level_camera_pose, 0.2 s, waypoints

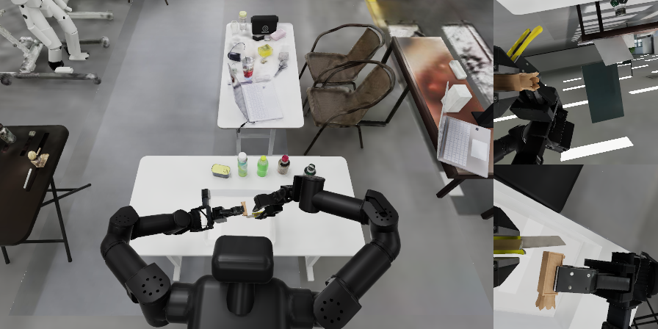R 50 1140 479, -58 81 -8, -34 -15 93, 23. L -20 1128 491, 97 -21 15, -18 -96 -19, 19. Camera 1378, 0 84 54, 100 0 0
R512785370442581492466485593023 L495782373597479515482404481019

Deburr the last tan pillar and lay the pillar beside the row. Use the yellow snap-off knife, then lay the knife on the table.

R512787367436575483471497596000 L495782373597479515482404481000
